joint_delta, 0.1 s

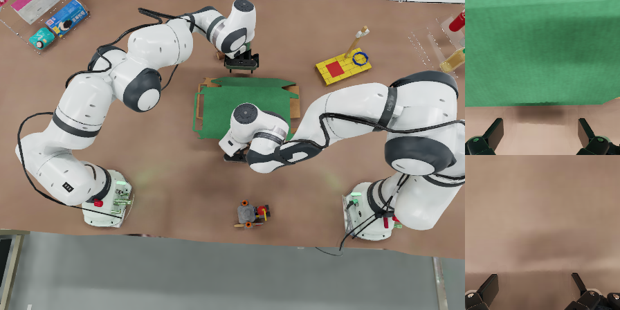R joints 63 22 9 -127 -3 149 -106, 170 -5 40, -2 1 -100, 0 100 1, 90. L joints -39 59 -8 -64 4 120 136, 547 7 24, -8 -1 -100, -1 100 -1, 91. Camera -145 23 1114, 26 0 -96, 5 -100 1

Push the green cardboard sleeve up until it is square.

R504519491523482493497501 L494481503447503531480500
